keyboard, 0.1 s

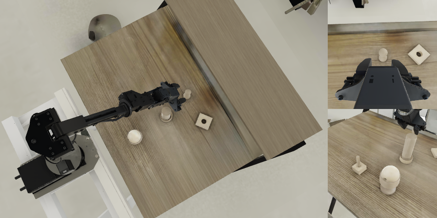R 44 850 199, 54 79 28, 45 0 -89, 41. Camera 930, 0 98 18, 100 0 0

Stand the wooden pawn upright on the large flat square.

> d6 f6 w1 j1 x1
